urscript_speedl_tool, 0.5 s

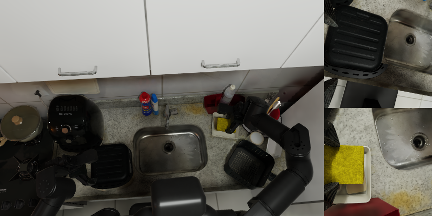R 365 1266 477, -17 98 3, 17 -1 99, 65. L -314 1136 205, 32 94 10, 32 0 -95, 90. Camera 1377, 0 91 42, 100 0 0

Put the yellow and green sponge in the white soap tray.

speedl(in_tool([-0.010, 0.016, 0.017, 0.00, 0.00, 0.00]), a=5) # right
rq_move(111) # right
speedl(in_tool([0.000, 0.000, 0.000, 0.00, 0.00, 0.00]), a=5) # left
rq_move(12) # left
